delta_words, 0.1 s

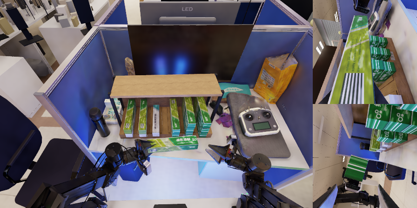R 215 662 314, -87 -1 50, 7 99 15, 58. L -26 656 329, 91 3 40, 3 99 -14, 33. Camera 849, -2 75 66, 100 3 0

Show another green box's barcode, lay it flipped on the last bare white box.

R right 6 down 3 away 15 tipaway 6 cw 6 tipright 4 close 1 L left 8 down 3 away 9 tipnear 9 ccw 8 tipright 2 close 33
